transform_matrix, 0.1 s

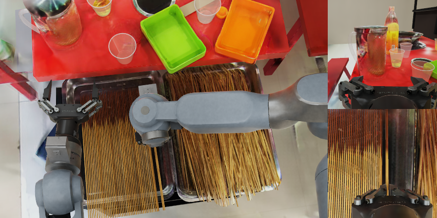R 386 30 41, 0 0 -100, -4 -100 0, 7. L 540 202 222, 94 -16 -28, -18 -98 -2, 103. Camera 117 54 1287, 28 -5 -96, -18 -98 0
right matrix: 0.999 -0.039 0.000 0.386 -0.039 -0.999 0.000 0.030 0.000 0.000 -1.000 0.041; gripper: 0.007
left matrix: 0.277 -0.176 0.945 0.540 -0.067 -0.984 -0.163 0.202 0.959 -0.018 -0.285 0.222; gripper: 0.103

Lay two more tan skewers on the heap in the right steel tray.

right matrix: 0.999 -0.037 -0.001 0.385 -0.037 -0.999 0.000 0.030 -0.001 0.000 -1.000 0.041; gripper: 0.000
